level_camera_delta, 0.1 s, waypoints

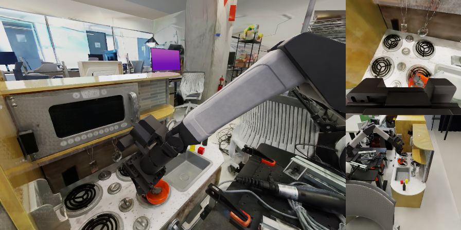R -81 372 321, -55 79 28, 49 3 87, 40. Camera 481, 1 36 93, 100 -2 0

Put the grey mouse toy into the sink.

R524472527504459504505
